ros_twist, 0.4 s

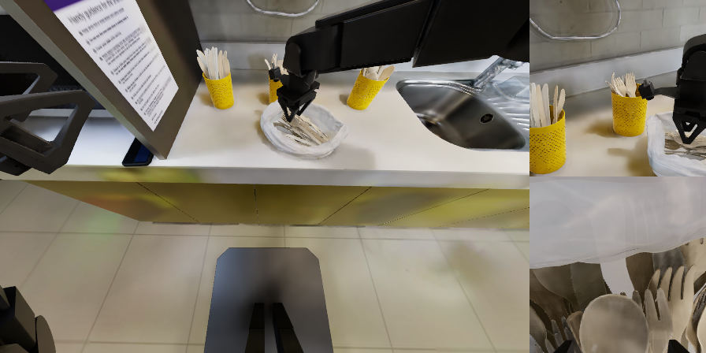R 619 -67 61, 6 -5 -100, 65 -76 8, 40. L 395 266 266, 82 -57 4, -57 -82 0, 99. Base. Camera 218 26 363, 51 -1 -86, 0 -100 1

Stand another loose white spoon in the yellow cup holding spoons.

right_twist: {linear: {x: 0.004, y: 0.000, z: -0.014}, angular: {x: 0.01, y: -0.01, z: 0.00}}
right_gripper: {position: 0.039}
left_twist: {linear: {x: 0.000, y: 0.000, z: 0.000}, angular: {x: 0.00, y: 0.00, z: 0.00}}
left_gripper: {position: 0.099}
cmd_vel: {linear: {x: 0.000, y: 0.000}, angular: {z: 0.000}}
